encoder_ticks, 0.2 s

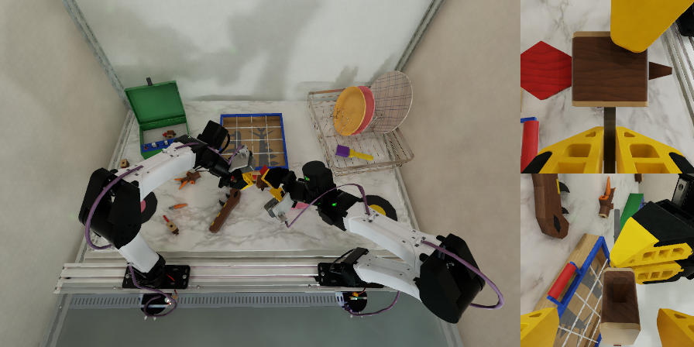R joints 40 65 32 4 -20 -102, 241 -47 175, 44 78 -45, 20 40 89, 64. L joints -28 99 71 -42 51 54, 259 14 160, -18 -79 -59, -98 12 14, 7. Camera -116 -2 854, 51 -2 -86, -1 -100 2
2502,2783,2417,2092,1815,887,64,1729,3169,2859,1571,2623,2658,7

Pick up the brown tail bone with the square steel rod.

2517,2838,2431,2159,1859,897,63,1729,3169,2859,1571,2623,2658,0
